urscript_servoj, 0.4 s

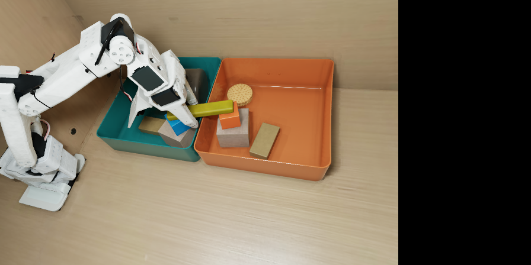R joints -27 28 -38 84 -100, 252 124 90, 26 9 -96, -26 97 2, 30. Camera 403 -91 402, -34 47 -82, 93 26 -24
servoj([-0.4748, 0.4903, -0.6685, 1.4726, -1.7436])
rq_move(189)

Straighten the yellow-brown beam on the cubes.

servoj([-0.4674, 0.3899, -0.7003, 1.5228, -1.7421])
rq_move(188)
